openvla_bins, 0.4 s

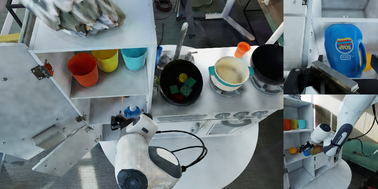R -38 69 755, -5 -36 93, -100 7 -3, 81. Camera 682, 0 -45 -89

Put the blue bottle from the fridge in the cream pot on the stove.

128 128 128 128 128 128 121
